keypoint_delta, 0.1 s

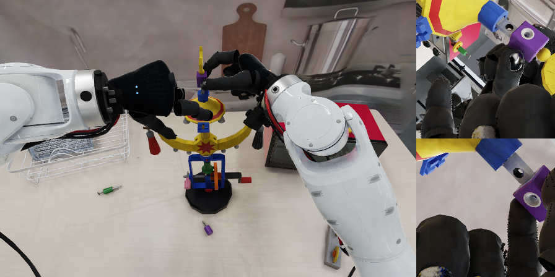R -16 249 409, -100 -4 -2, 3 -7 -100, 14, tips 2 -142 190, 5 -167 184, -4 -127 90, 6 -125 86, 10 -127 69. L -53 288 328, 28 90 34, 87 -39 30, 51, tips -41 126 192, -32 186 187, -11 134 94, -1 132 80, 10 126 67. Camera 697, -2 72 69, 100 3 0

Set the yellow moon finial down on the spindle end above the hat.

R500510500500499486499501514t499500500i500500500m500500500r500500500 L500500500504499501496502499t500500500i500500500r500500500
